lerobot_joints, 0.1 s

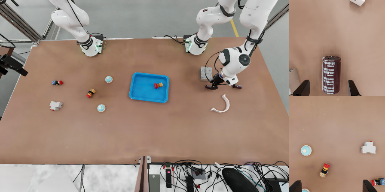R joints 2 -4 -3 -90 -1 94 4, 563 -545 521, 14 -2 -99, -8 -100 0, 88. L joints 7 7 1 -153 -1 160 -63, 411 590 54, 0 0 -100, 95 -31 0, 60. Camera 816 24 948, -33 -1 -94, 0 100 -1
{"right_j1.pos": 1.9, "right_j2.pos": -3.6, "right_j3.pos": -3.4, "right_j4.pos": -90.1, "right_j5.pos": -1.2, "right_j6.pos": 94.0, "right_j7.pos": 3.7, "right_grip.pos": 100, "left_j1.pos": 6.5, "left_j2.pos": 7.4, "left_j3.pos": 0.8, "left_j4.pos": -153.3, "left_j5.pos": -0.5, "left_j6.pos": 160.4, "left_j7.pos": -63.1, "left_grip.pos": 69}

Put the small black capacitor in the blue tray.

{"right_j1.pos": 1.9, "right_j2.pos": -3.6, "right_j3.pos": -3.4, "right_j4.pos": -90.1, "right_j5.pos": -1.2, "right_j6.pos": 94.0, "right_j7.pos": 3.7, "right_grip.pos": 100, "left_j1.pos": 7.2, "left_j2.pos": 7.8, "left_j3.pos": 0.9, "left_j4.pos": -152.8, "left_j5.pos": -0.8, "left_j6.pos": 160.3, "left_j7.pos": -61.4, "left_grip.pos": 68}
